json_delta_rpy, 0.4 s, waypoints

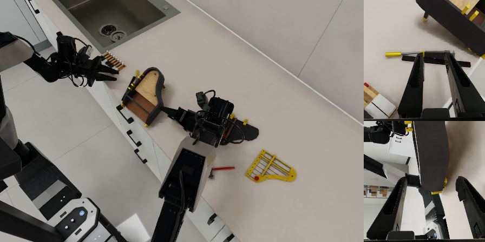R 411 -57 63, -8 97 -22, 35 -18 -92, 57. L 415 204 58, 51 -84 -18, -85 -52 1, 27. Camera 96 -385 750, 40 33 -85, 63 -77 -1

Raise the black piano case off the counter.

{"right": {"position": {"x": -3.6, "y": 39.5, "z": -13.1}, "rotation": {"roll": -1.1, "pitch": -0.1, "yaw": 0.2}}, "left": {"position": {"x": -0.1, "y": 0.0, "z": 0.2}}}
